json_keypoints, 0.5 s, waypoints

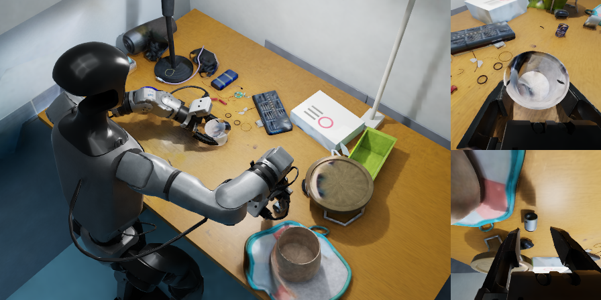R 251 -304 62, 21 -1 -98, 4 100 0, 47. L 329 -30 22, 44 -74 -51, -85 -52 2, 63. Camera -325 -666 1120, 45 42 -79, 68 -73 0
{"right": {"points": [226.0, -302.3, 179.5, 250.1, -337.2, 62.3, 252.6, -270.1, 62.1]}, "left": {"points": [275.9, 58.0, 83.3, 293.5, -52.2, 22.8, 364.4, -8.6, 21.2]}}

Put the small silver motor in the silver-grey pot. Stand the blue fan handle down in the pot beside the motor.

{"right": {"points": [225.9, -302.5, 179.3, 249.8, -336.8, 62.1, 252.3, -270.9, 61.9]}, "left": {"points": [275.4, 58.6, 80.5, 286.9, -56.2, 20.9, 371.5, -3.3, 18.8]}}
